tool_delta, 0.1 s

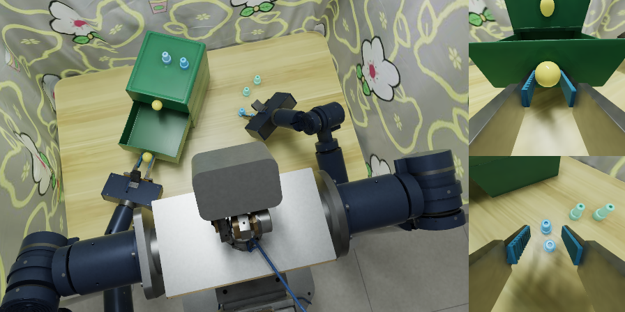R 52 1151 460, -49 77 42, 65 0 76, 43. L -274 1112 286, 22 29 93, 97 1 -24, 31. Camera 1227, 0 97 26, 100 0 0

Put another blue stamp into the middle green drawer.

R499502543500500500499 L500500500500500500469
